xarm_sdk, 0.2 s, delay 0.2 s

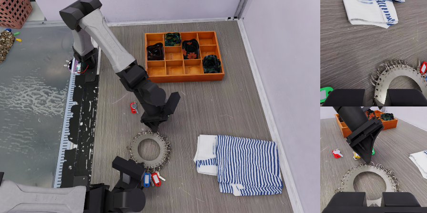R 237 -196 54, 45 79 -41, 88 -48 3, 1. L 289 -56 34, 39 -50 -78, -39 -85 35, 4. Camera 291 -361 832, 3 45 -89, 100 -7 0
right.set_servo_cartesian([237.3, -196.4, 54.2, 175.8, -65.7, 65.2])
right.set_gripper_position(16)
left.set_servo_cartesian([288.5, -56.3, 33.9, 155.8, -31.6, -11.5])
left.set_gripper_position(41)

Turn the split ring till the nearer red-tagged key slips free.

right.set_servo_cartesian([233.8, -190.0, 33.5, 181.4, -65.2, 59.4])
right.set_gripper_position(0)
left.set_servo_cartesian([291.2, -55.6, 25.3, 153.7, -32.5, -10.9])
left.set_gripper_position(0)
